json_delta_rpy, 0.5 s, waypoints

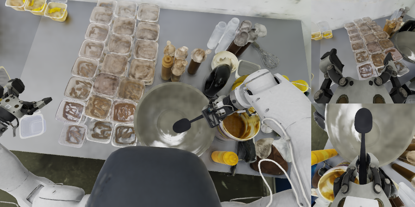R 355 -203 213, -22 46 -86, 85 53 6, 19. L 354 444 343, 88 -38 -30, -39 -92 1, 121. Camera 192 -2 907, 26 3 -97, 11 -99 0

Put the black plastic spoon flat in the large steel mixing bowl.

{"right": {"position": {"x": -4.0, "y": 91.5, "z": -114.4}, "rotation": {"roll": 7.6, "pitch": 10.0, "yaw": 3.6}, "grip": 0.00}}
